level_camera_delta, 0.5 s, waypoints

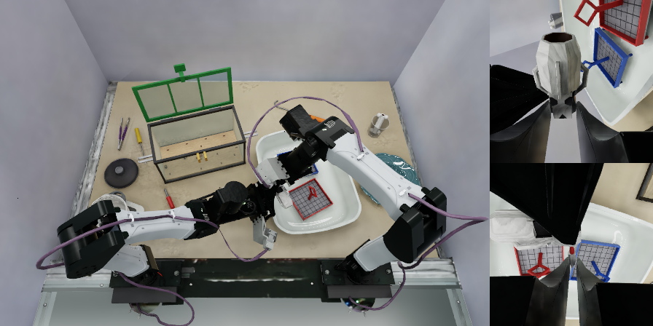R 118 795 385, -42 91 -6, -48 -17 86, 7. L 84 805 358, 86 35 36, -38 93 -1, 28. Camera 976, 0 88 47, 100 0 0

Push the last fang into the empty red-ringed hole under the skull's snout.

R489499491496497506493 L500500500500500500472
